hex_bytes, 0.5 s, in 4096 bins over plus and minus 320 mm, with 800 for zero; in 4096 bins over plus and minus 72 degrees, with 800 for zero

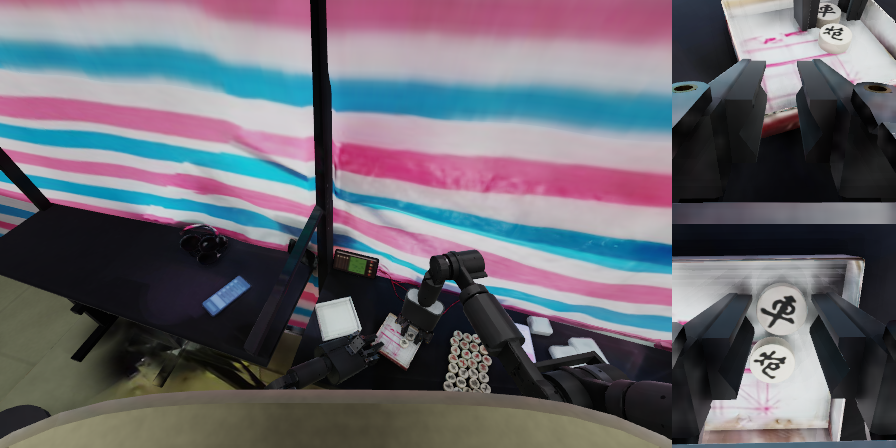R 227 859 387, 0 100 0, 80 0 -60, 30. L 115 838 355, 69 53 49, 58 0 -81, 16. Base. Camera 883, 0 70 71, 100 0 0

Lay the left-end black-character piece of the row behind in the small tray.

7CC8586DF81780D838998800800800800800800CBD800800800
